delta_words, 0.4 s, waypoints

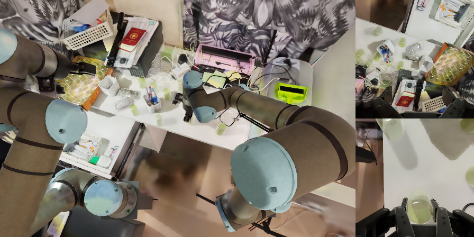R 47 875 432, 0 100 0, 33 0 94, 43. L -339 492 414, 0 86 51, -100 -1 1, 88. Camera 937, -2 90 44, 100 2 0

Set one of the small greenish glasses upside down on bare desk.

R down 14 near 1 tipaway 0 open 23
